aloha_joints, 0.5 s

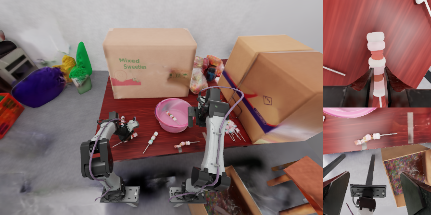R joints -12 87 110 -86 -6 -10, 282 -235 303, 47 1 -88, 0 -100 -2, 87. L joints 11 95 62 -46 32 66, 321 185 68, 26 -49 -83, -86 -51 3, 15. Camera -104 -23 889, 65 -1 -76, 1 -100 2
[0.184, 1.657, 1.089, -0.801, 0.562, 1.150, 0.18, -0.205, 1.510, 1.916, -1.504, -0.108, -0.171, 1.00]

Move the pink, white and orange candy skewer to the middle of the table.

[0.082, 1.730, 1.192, -0.662, 0.424, 0.775, 0.14, -0.205, 1.510, 1.916, -1.504, -0.108, -0.171, 1.00]
